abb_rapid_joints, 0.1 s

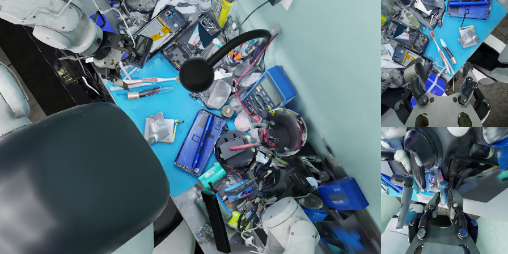R joints -49 -33 39 -113 -19 42 82, 320 -210 65, -1 17 -98, 8 -98 -17, 18. L joints 92 16 -55 -135 27 -4 -10, 263 252 130, 33 -47 -82, -82 -58 0, 90. Camera 190 -96 1269, 9 13 -99, 82 -58 0
T_ROB_R: MoveAbsJ [-49.5,-33.5,38.6,-113.2,-19.5,42.3,81.9], vmax, fine, tool0;
T_ROB_R: g_MoveTo 17.5;
T_ROB_L: MoveAbsJ [91.8,16.1,-55.4,-134.5,26.7,-4.4,-10.3], vmax, fine, tool0;
T_ROB_L: g_MoveTo 89.6;

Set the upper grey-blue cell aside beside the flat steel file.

T_ROB_R: MoveAbsJ [-45.9,-30.5,35.6,-110.4,-16.8,41.9,81.9], vmax, fine, tool0;
T_ROB_R: g_MoveTo 11.5;
T_ROB_L: g_MoveTo 89.9;
